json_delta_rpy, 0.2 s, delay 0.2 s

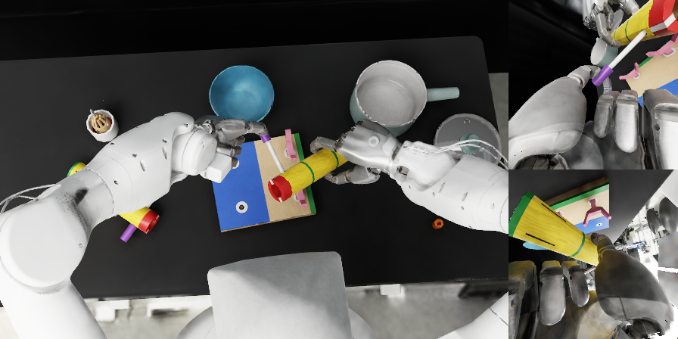R 433 -150 148, 10 52 -85, -88 -35 -32, 45, tips -59 -64 200, -56 -121 200, -30 -76 98, -10 -80 92, 9 -86 81. L 489 -30 220, -5 -96 -29, 20 27 -94, 12, tips -40 86 188, -43 108 191, -25 80 96, -5 82 91, 13 87 82. Camera 124 27 1283, 26 -3 -96, -11 -99 0

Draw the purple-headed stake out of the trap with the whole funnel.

{"right": {"position": {"x": -3.4, "y": -0.6, "z": -0.6}, "grip": 0.39}, "left": {"position": {"x": 2.8, "y": 1.5, "z": 0.7}, "grip": 0.05}}
